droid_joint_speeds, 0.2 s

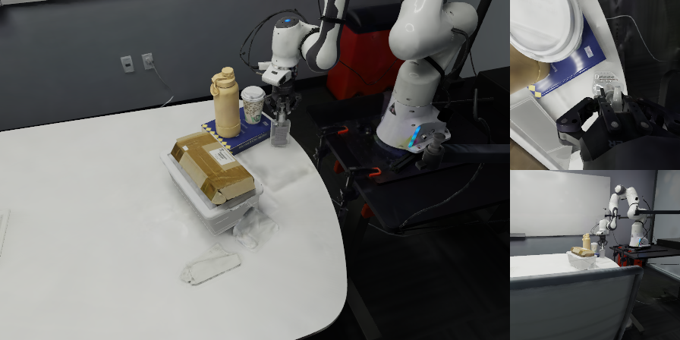R joints -76 27 20 -147 -54 170 -85, 287 -275 130, 1 1 -100, -98 18 -1, 28. Camera 704 735 935, -21 -68 -70, -95 30 0

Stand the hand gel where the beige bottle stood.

[-0.43, -0.37, 0.52, -0.25, 0.49, -0.14, -0.38, 1.00]
